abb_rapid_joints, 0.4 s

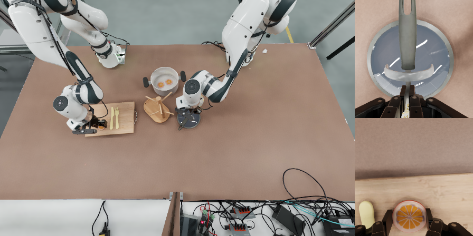R joints 1 27 0 -126 1 154 -2, 554 -508 28, 1 0 -100, 6 -100 0, 55. L joints -40 35 -3 -104 4 132 -10, 458 112 57, -8 7 -99, -57 -82 -1, 9. Camera 828 27 939, -34 -2 -94, 0 100 -2
T_ROB_R: MoveAbsJ [1.2,26.6,0.3,-126.3,0.9,154.4,-1.8], vmax, fine, tool0;
T_ROB_R: g_MoveTo 55.3;
T_ROB_L: MoveAbsJ [-39.8,34.9,-3.2,-103.8,4.0,132.1,-10.4], vmax, fine, tool0;
T_ROB_L: g_MoveTo 8.6;

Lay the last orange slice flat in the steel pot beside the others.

T_ROB_R: MoveAbsJ [1.1,21.7,0.3,-127.6,0.9,150.8,-1.9], vmax, fine, tool0;
T_ROB_R: g_MoveTo 14.5;
T_ROB_L: g_MoveTo 0.0;
